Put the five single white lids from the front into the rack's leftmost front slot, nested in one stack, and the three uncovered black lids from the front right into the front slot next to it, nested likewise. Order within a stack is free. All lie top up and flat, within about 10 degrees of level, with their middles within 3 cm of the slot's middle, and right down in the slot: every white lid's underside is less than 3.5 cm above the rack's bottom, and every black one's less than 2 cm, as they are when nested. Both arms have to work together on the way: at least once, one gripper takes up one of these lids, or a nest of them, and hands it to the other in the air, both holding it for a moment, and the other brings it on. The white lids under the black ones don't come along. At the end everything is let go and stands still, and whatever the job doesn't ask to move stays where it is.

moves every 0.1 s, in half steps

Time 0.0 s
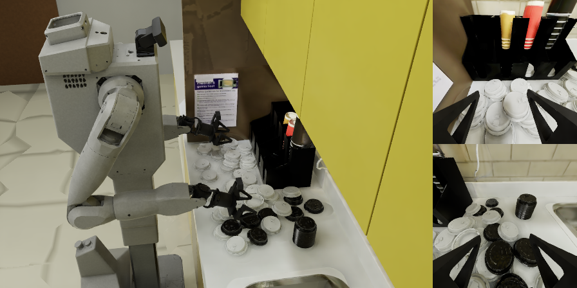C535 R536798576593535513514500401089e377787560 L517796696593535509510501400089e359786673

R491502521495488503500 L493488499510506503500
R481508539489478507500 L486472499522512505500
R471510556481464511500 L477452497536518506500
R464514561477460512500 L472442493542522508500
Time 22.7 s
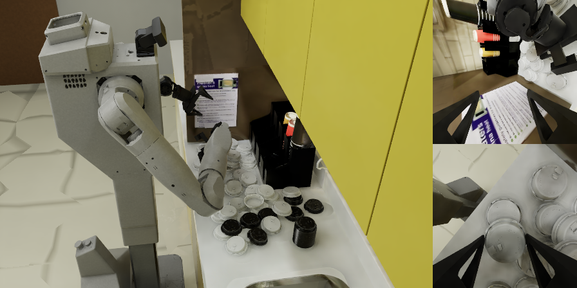C535 R489817673471593525567501574075e487771553 L490754692583555512446584492089e361756747

R506498502
R506496502
R504496501
R504496501
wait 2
R482500516
R467500528
R462498531
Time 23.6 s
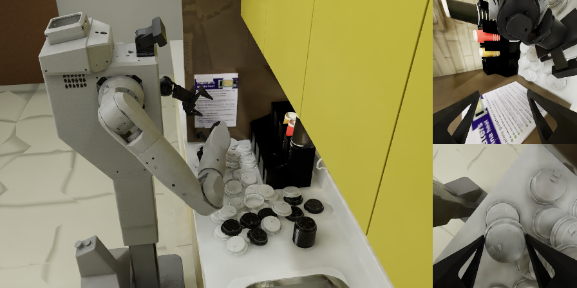C535 R487817675472593525567500574075e486772554 L490754692583555512446584492089e361756747

R462502528
R472508521
R479510517
R482510513
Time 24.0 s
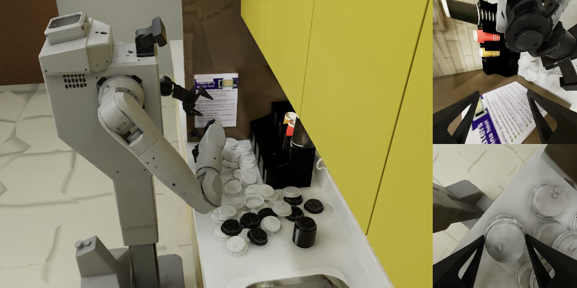C535 R481818679472593525566500575075e485774558 L490754692583555512446584492089e361756747

R489506507e485512506
R492508504e485512503
R492512501
R496516499
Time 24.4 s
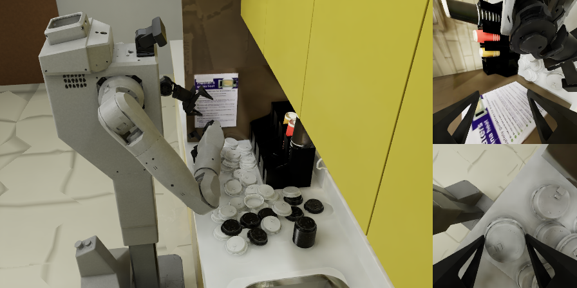C535 R481820680472593525567500574075e483775559 L490754692583555512446584492089e361756747

R498518499
R497514500
R496508499500500500515
R496502502502500501515
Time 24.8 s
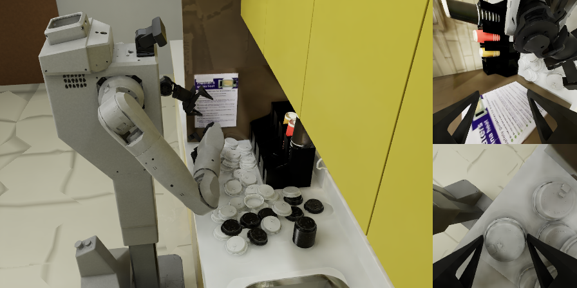C535 R481822680472593525567500574084e482776559 L490754692583555512446584492089e361756747

R497502500502500501510
R496502499
hold
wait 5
R500478500
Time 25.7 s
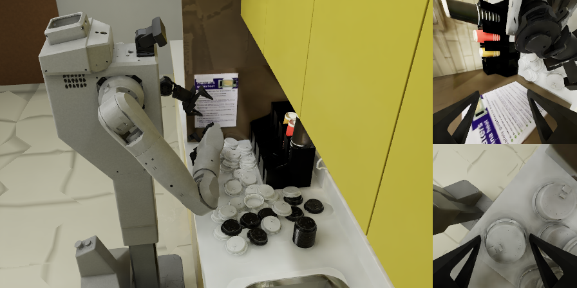C535 R480822680472592526567500574089e482776559 L490754692583555512446584492089e361756747

R500456500
R502440510500502500500
R509434520502504501500
R515452548512518507500
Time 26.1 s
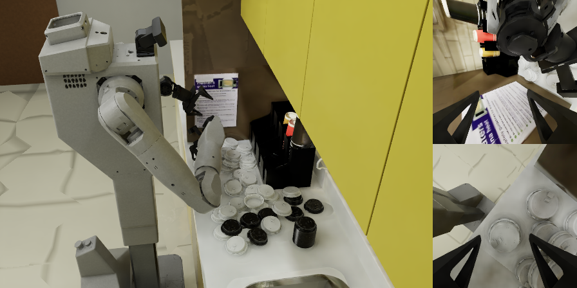C535 R481812683472592528570499572089e483775561 L490754692583555512446584492089e361756747

R511470576520528513500
R503492592523534519500
R488508595522534523500e406560563
R490504592524532522500e403556566
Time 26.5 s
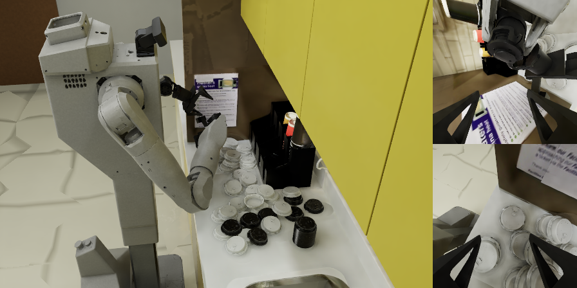C535 R486808700472582549585497553089e473782570 L490754692583555512446584492089e361756747

R494500590523530519500e408544567
R490514567514520514500
R488526544510512510500
R491532521505504507500
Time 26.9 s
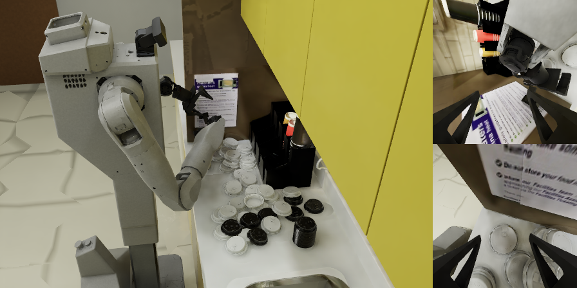C535 R485811712473574561591499541089e461788579 L490754692583555512446584492089e361756747

R500534503
R500522497
R500506500
hold
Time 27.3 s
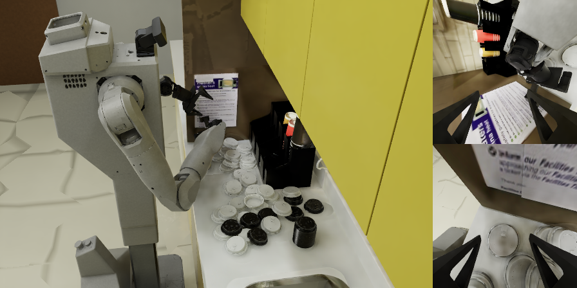C535 R485815712473574561591500540089e460788579 L490754692583555512446584492089e361756747

hold
R497510497494486495500
R495522493486472492500
R501528493482466488500
R521520496484470485500
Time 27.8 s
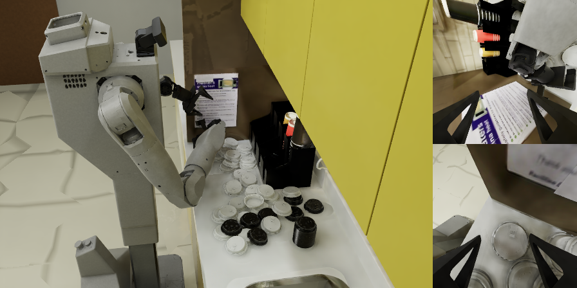C535 R482821710466580549583501556089e466785581 L490754692583555512446584492089e361756747

R517506501490480490500
R506506505497492497500
R500512503
R496520499
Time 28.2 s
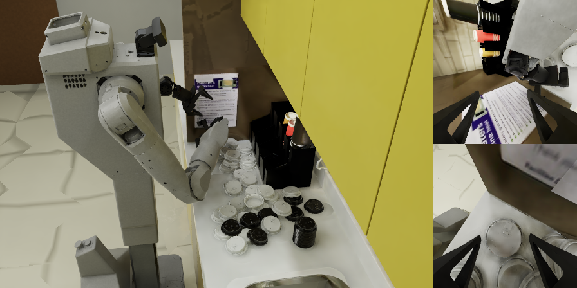C535 R485822711466583545579500561089e471782583 L490754692583555512446584492089e361756747

R496520499
R498518499
R498518499
R497514500
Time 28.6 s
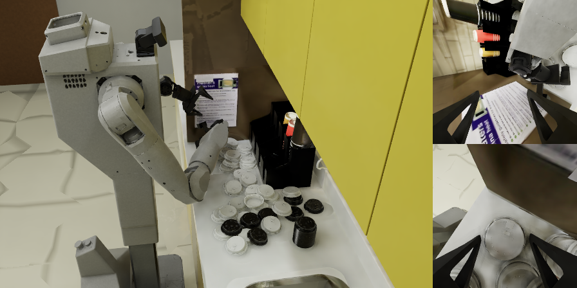C535 R485825710465583545579500561089e470783583 L490754692583555512446584492089e361756747

R497510500498500499495
R497504500500500500495
R499500502500500500492
R499500502500500500492
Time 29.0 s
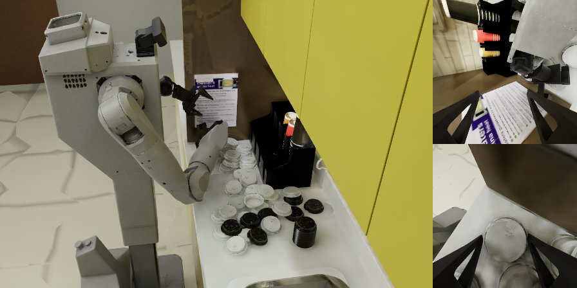C535 R484826710465583544579500561082e470783583 L490754692583555512446584492089e361756747

R499500502500500500492
R499498502500500500492
R500500500500500500495
R500500500500500500495
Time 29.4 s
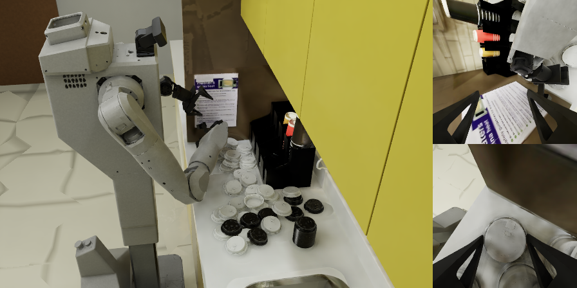C535 R484826710465583544579500561078e470783583 L490754692583555512446584492089e361756747

R500500500500500500506
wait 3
R496484502
R491468505
R493442502
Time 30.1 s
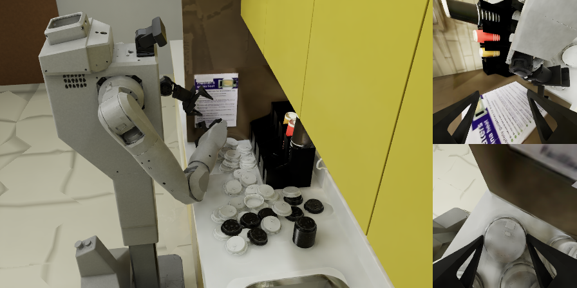C535 R482823710465583544579501561078e470783582 L490754692583555512446584492089e361756747

R498424499
R512432469
R522448441
R528484389
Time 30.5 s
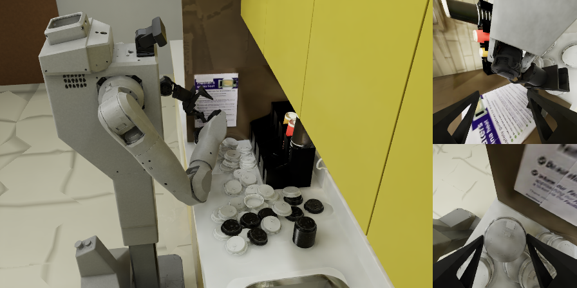C535 R483809705465582546578498562078e473782577 L490754692583555512446584492089e361756747

R528504360
R524510355
R518512360e483500374
R513522388
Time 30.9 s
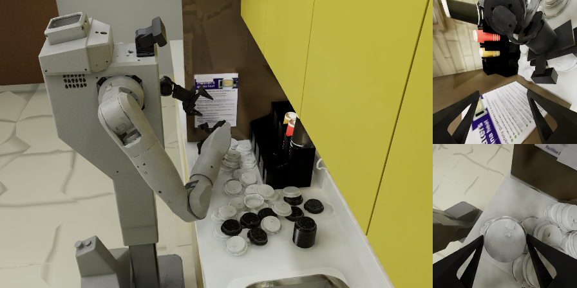C535 R488810681466583545579499561078e472782556 L490754692583555512446584492089e361756747

R509536412
R502536443
R498526465
R500510484
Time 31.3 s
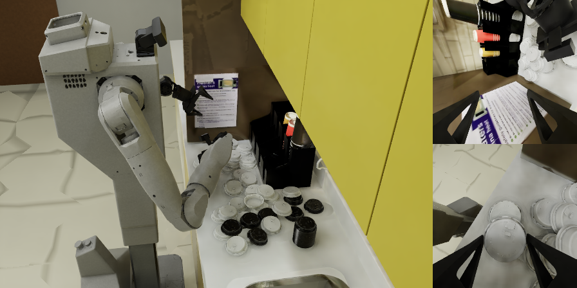C535 R489816670466583544579501561078e469782545 L490754692583555512446584492089e361756747

R502502494
hold
hold
hold
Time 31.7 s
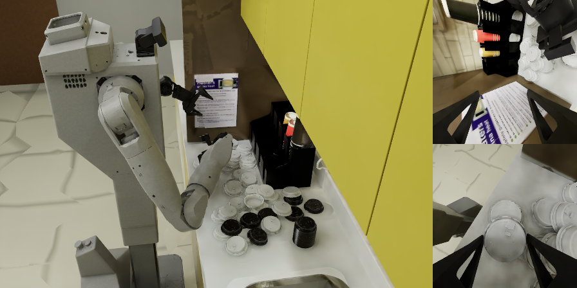C535 R489816670465583544579500561078e469782545 L490754692583555512446584492089e361756747

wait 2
R487500520
R474500538
R471500543
R471502539
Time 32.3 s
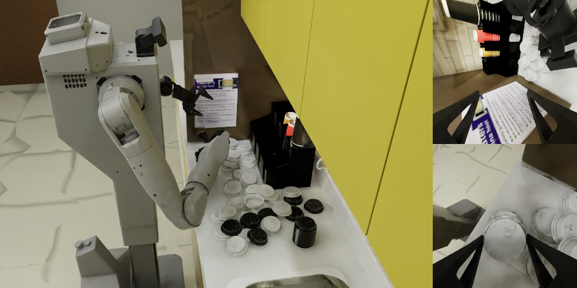C535 R484816676465582545579500562078e468783549 L490754692583555512446584492089e361756747

R482508526
R487512520
R487512516
R490508510
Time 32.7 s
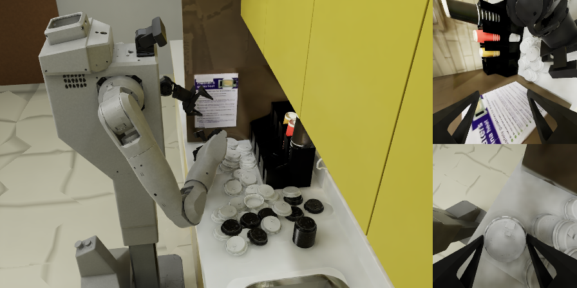C535 R482817679465582545579500562078e468784552 L490754692583555512446584492089e361756747

R494510508
R499516502
R498520499
R496520499
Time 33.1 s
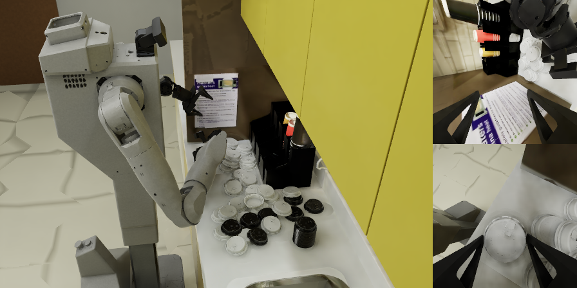C535 R482819680465582545579500561078e467784553 L490754692583555512446584492089e361756747

R496516499
R497512500498500499514
R497506500498500499513
R499502502498500499509
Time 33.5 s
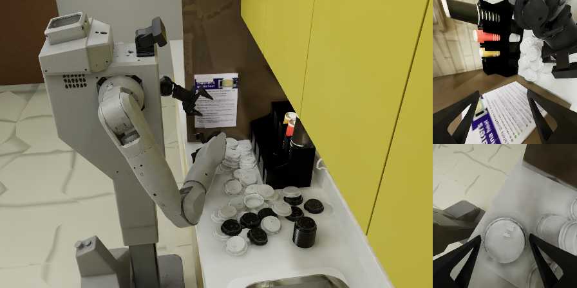C535 R482820680466583544579500561089e466784553 L490754692583555512446584492089e361756747

R500502500
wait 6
R500480500
R500458500
R502442494502500501495
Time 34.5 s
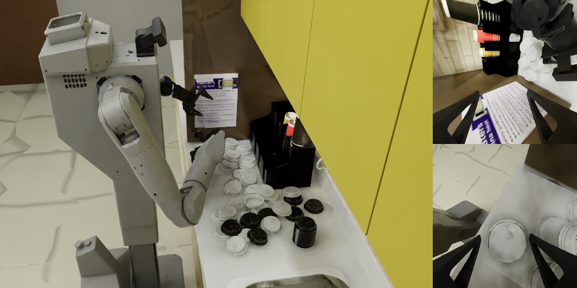C535 R480817680465583544579501561088e467784553 L490754692583555512446584492089e361756747

R513436487501500498495
R532454457497510497492
R546476427494518498492
R561496392491526498492
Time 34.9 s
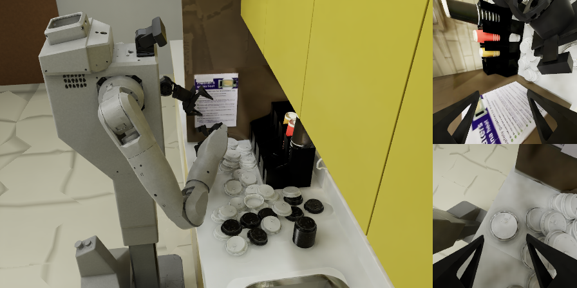C535 R487807672471584545584500555076e469781546 L490754692583555512446584492089e361756747

R566508373490530497492e469488401
R562512368487530497492e461488402
R557512371488528498492
R556510376488528498492
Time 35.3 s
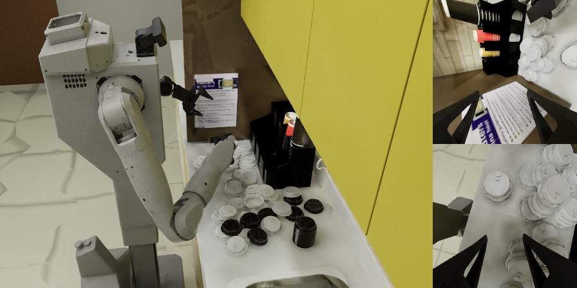C535 R500808651481588544592501539065e464779530 L490754692583555512446584492089e361756747

R561508377490528497492
R563506374490528497492
R562506372488528498492
R553506386490526500492e461482443
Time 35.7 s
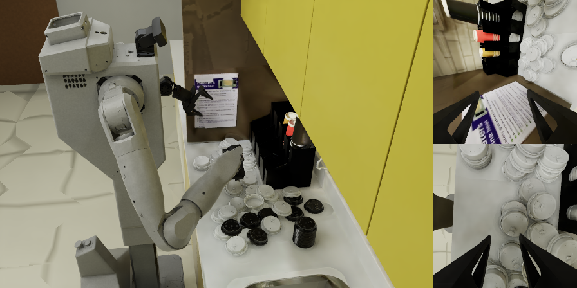C535 R513808627491591541598500520052e459773515 L490754692583555512446584492089e361756747

R548506395491524498492e460488455
R528522427494518501492
R513538449496512502492
R504540473496506502492
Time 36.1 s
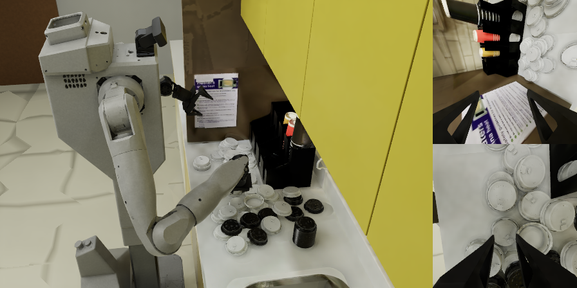C535 R522812611498593538600500505037e453771508 L490754692583555512446584492089e361756747

R499536489499502502492
R498520499500498500492e484514510
R500506500500500500492e488512508
R496500505502500501492
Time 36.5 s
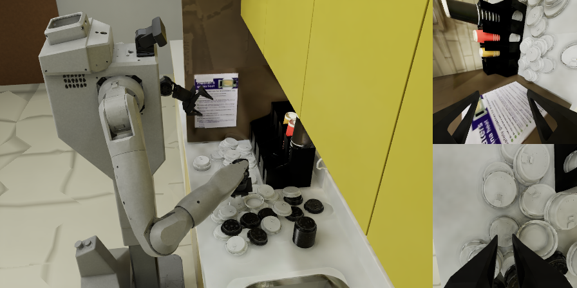C535 R522815610499593537600499505025e450773509 L490754692583555512446584492089e361756747

R496500502502500501492
R497500500502500501492
R497500500502500501492
R500500500500500500494
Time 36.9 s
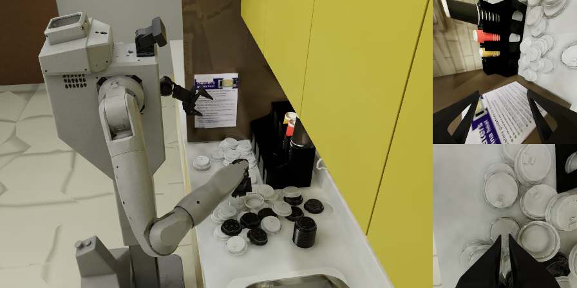C535 R522815610498593537600500505012e450773509 L490754692583555512446584492089e361756747

hold
hold
hold
R500516500
R500536500
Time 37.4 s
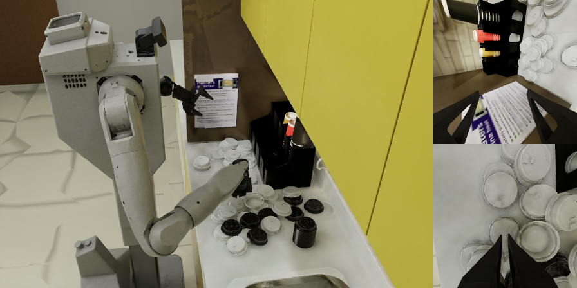C535 R522816610499593537600499505011e450773510 L490754692583555512446584492089e361756747

R499546502
R492544504
R493524505e483514515
R499512502e488512511
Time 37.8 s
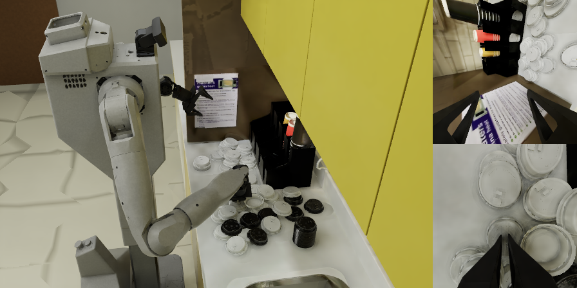C535 R522822610499593538600499505011e447775511 L490754692583555512446584492089e361756747

R477510510
R455508515
R438510517
R432510517
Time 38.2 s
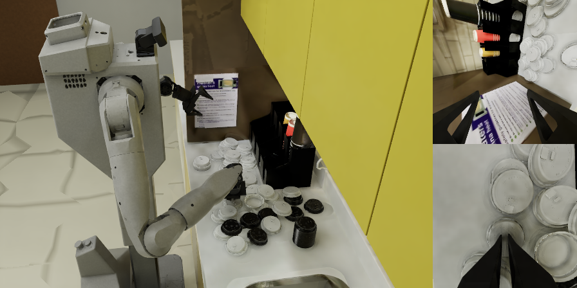C535 R515822613499592538600499505011e443777512 L490754692583555512446584492089e361756747

R438508517e455516508
R441508516e452518512
R437510521
R434508524
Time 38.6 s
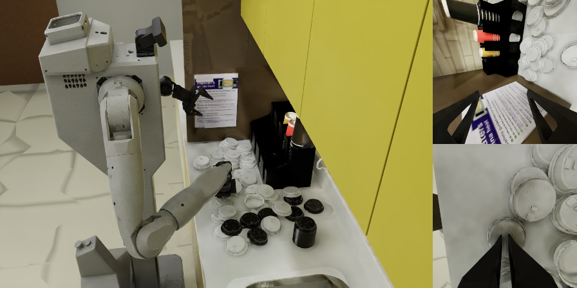C535 R505822616499592538600499505011e436779513 L490754692583555512446584492089e361756747

R457508512
R487488500e482508509
R508466493e497508510
R508452499500500500540
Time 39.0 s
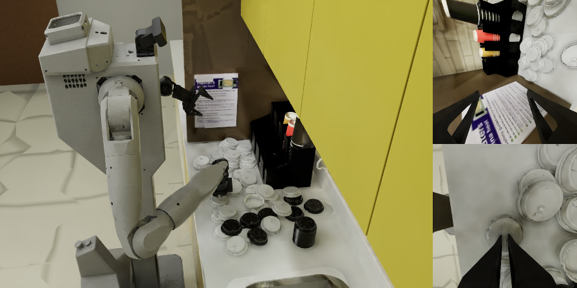C535 R502819616498593537600501505017e434780514 L490754692583555512446584492089e361756747

R499452504503498500540
R503470503501500498540e501502506
R503490497498502499540e495504506
R501502498498502499534
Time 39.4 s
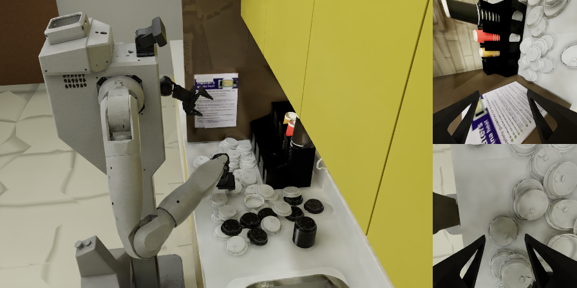C535 R503813616499593537600499505079e435780514 L490754692583555512446584492089e361756747

R495502503502500501518
R500500500
R500500500
hold
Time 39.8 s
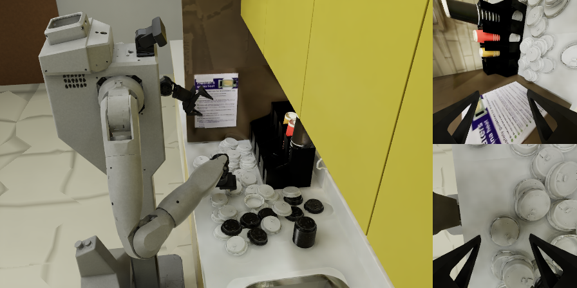C535 R503814616498593538600500505089e434780514 L490754692583555512446584492089e361756747

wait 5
R499520502
R497536503
R495540503
R493532505e469520529
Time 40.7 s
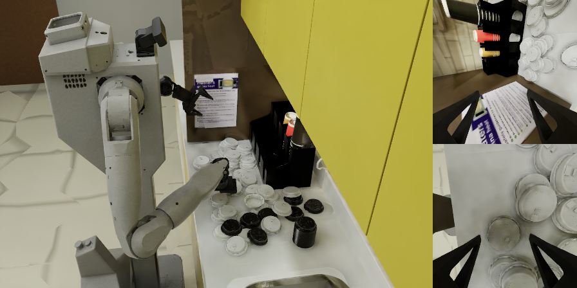C535 R503818616499593538600499505089e432781516 L490754692583555512446584492089e361756747

R495520503497500500500e469522532
R492518507
R491516508
R498516499
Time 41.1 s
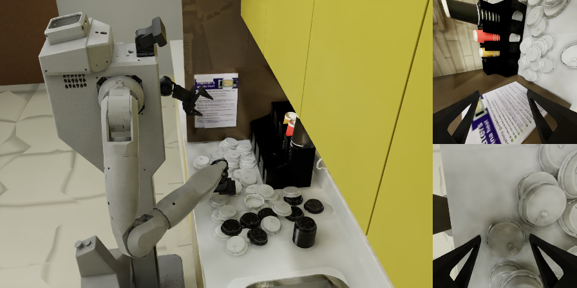C535 R502822618498593537600500505089e428785520 L490754692583555512446584492089e361756747

R500518497e475512521
R498518499e472514526
R492518507
R488510508503498503495
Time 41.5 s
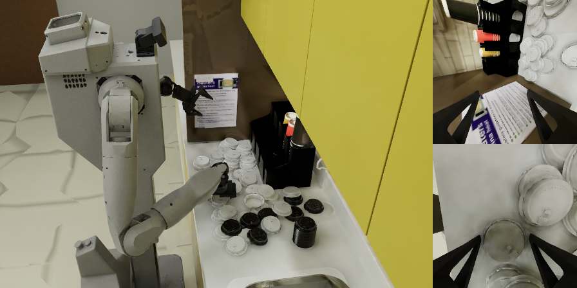C535 R503825618499593537600499505088e424786524 L490754692583555512446584492089e361756747

R497504500500498500495
R501500498500500500492
R503500497500500500492
R503500497498500499492
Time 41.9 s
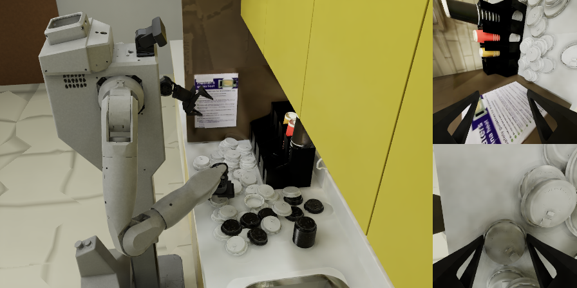C535 R502826618498593538600500505077e424787524 L490754692583555512446584492089e361756747

R501500498498500499492
R501500498500500500495
R500500500500500500495
R500500500500500500506
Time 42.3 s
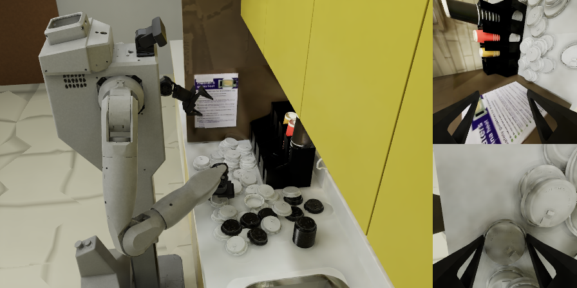C535 R502826618498593538600500505077e424786524 L490754692583555512446584492089e361756747

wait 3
R497484495
R493468492
R494442495
R500426500
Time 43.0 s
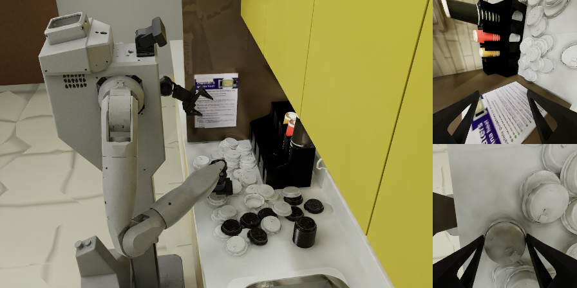C535 R500819617497593538600501505077e426786522 L490754692583555512446584492089e361756747

R499436520498490499500e536500506
R503450538500482497500e549504516
R489474578501466498500
R482484606503454500500
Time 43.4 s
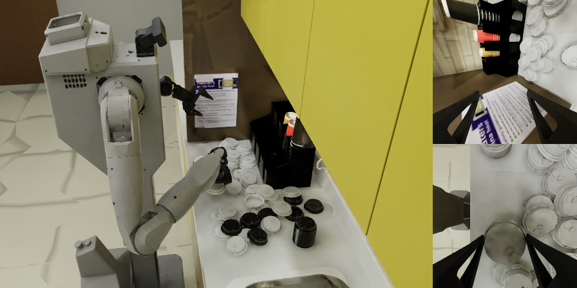C535 R497812626490593535597501522077e436786525 L490754692583555512446584492089e361756747

R486484620501450498500
R493480623503450497500e617498571
R493480623503448497500e624486572
R488484626501442498500e631478582
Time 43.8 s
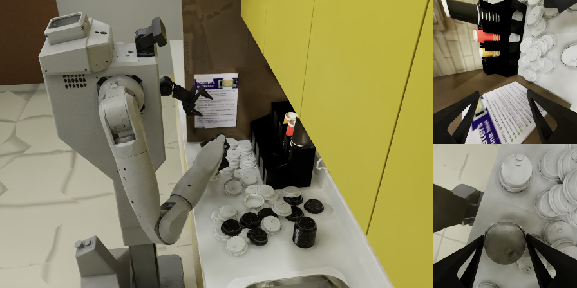C535 R493811645480593532586501550077e452786537 L490754692583555512446584492089e361756747

R490488628500442497500e627476594
R485488634501440498500e622472606
R485500624501454498500e602474597
R490514608501472498500e576478584
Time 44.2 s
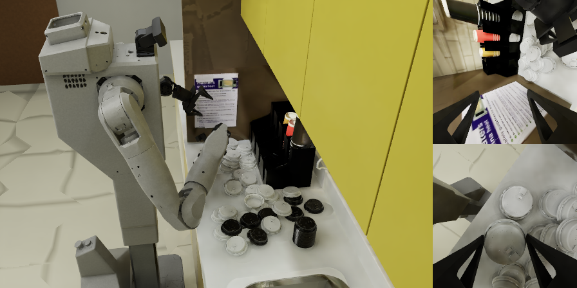C535 R489812664472593525569501572077e468783550 L490754692583555512446584492089e361756747

R497520577501488498500e550482556
R502516545
R502508514
R502506504e508496499
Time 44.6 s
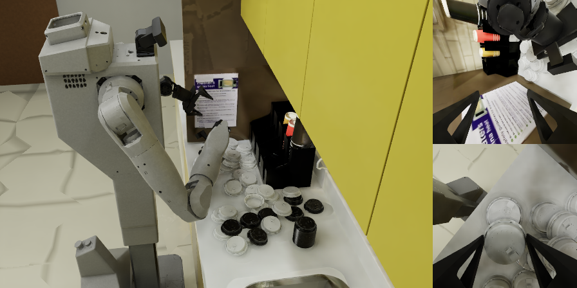C535 R490815673472593525567500574077e473781557 L490754692583555512446584492089e361756747

Re508494496
hold
R506496499
R503496500
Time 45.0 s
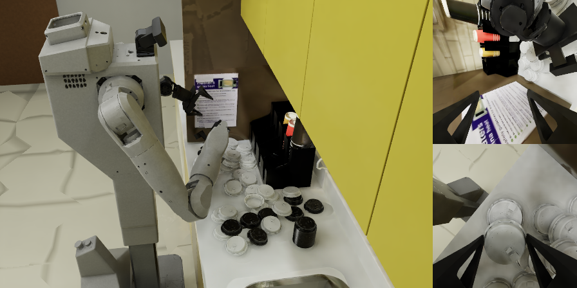C535 R489815673471593525567501575077e474781557 L490754692583555512446584492089e361756747

R501500498
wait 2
R479500519
R459502539
R451508545e509498528
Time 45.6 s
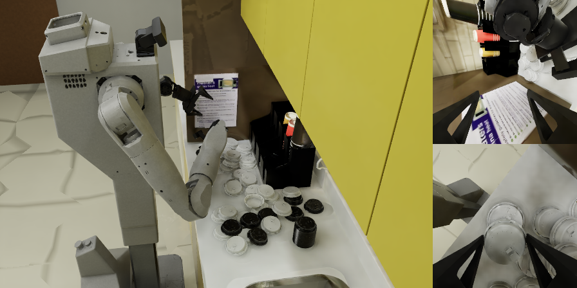C535 R487816674472593524568501574077e474781558 L490754692583555512446584492089e361756747

R454510545e511496527
R479520519
R508526506
R504522498
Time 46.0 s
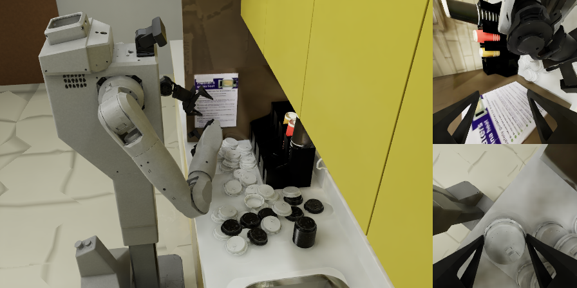C535 R481819680472593525567501574077e475781561 L490754692583555512446584492089e361756747

R498510499e505496497
R484504497e506496492
R468502495
R461504491
